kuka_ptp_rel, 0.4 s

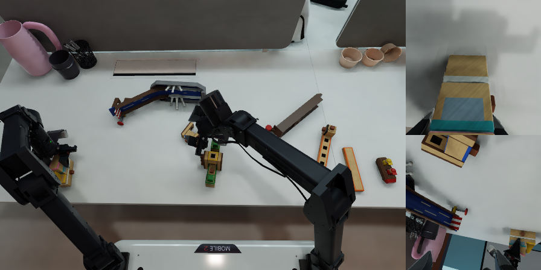R joints 42 114 100 -33 -13 141, 386 83 163, 31 61 -73, -95 19 -25, 53. L joints 35 128 110 -82 -6 27, 304 545 49, -26 -3 -96, 14 -99 -1, 46. Camera 2 7 865, 46 4 -89, 1 -100 -4

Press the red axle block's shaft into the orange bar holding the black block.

R: PTP_REL {A1 0.87, A2 -2.24, A3 1.53, A4 -12.58, A5 11.44, A6 -5.85}
R: GRIP(54.8)
L: PTP_REL {A1 -0.39, A2 -0.20, A3 3.12, A4 -2.16, A5 -0.12, A6 0.11}
L: GRIP(49.1)
